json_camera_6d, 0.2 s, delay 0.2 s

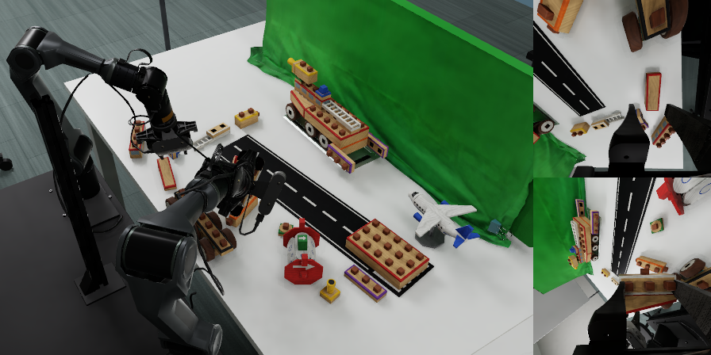R -44 16 1204, 17 7 98, -43 90 1, 77. L -232 -64 1404, 7 60 80, -97 22 -8, 52. Camera 994, 0 -74 -67
{"right": {"position": [-0.044, 0.016, 1.204], "rotation": [0.888, 0.424, -0.177, -0.429, 0.903, 0.012], "gripper": 0.077}, "left": {"position": [-0.232, -0.064, 1.404], "rotation": [0.220, 0.774, -0.595, -0.973, 0.218, -0.076], "gripper": 0.052}}

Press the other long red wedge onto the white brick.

{"right": {"position": [-0.044, 0.016, 1.204], "rotation": [0.888, 0.425, -0.177, -0.430, 0.903, 0.011], "gripper": 0.035}, "left": {"position": [-0.258, -0.039, 1.432], "rotation": [0.301, 0.770, -0.563, -0.952, 0.208, -0.225], "gripper": 0.053}}
